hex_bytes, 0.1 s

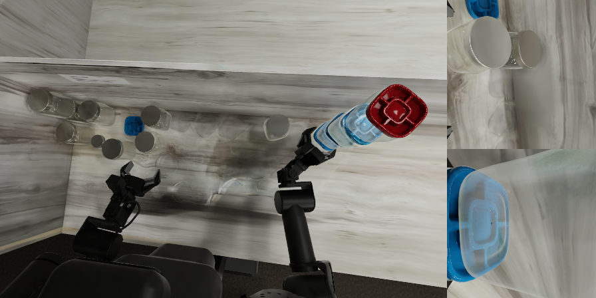R 281 846 102, 70 28 65, 68 1 -73, 92. L -386 801 2, 22 56 80, 97 0 -26, 107. Camera 949, -12 99 7, 99 12 0

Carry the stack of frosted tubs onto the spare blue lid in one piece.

82280374C88F8027D784C800800800800800800000
